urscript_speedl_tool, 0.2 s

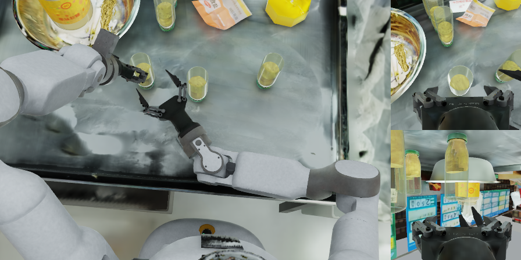R -121 1074 425, -57 0 82, -82 0 -57, 95. L -174 1070 464, 23 88 41, 87 0 -50, 93. Camera 1263, 0 97 25, 100 0 0

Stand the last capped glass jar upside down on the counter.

speedl(in_tool([0.000, 0.000, 0.000, 0.00, 0.00, 0.00]), a=5) # right
rq_move(17) # right
speedl(in_tool([0.029, -0.002, -0.160, 0.00, 0.00, 0.00]), a=5) # left
rq_move(18) # left
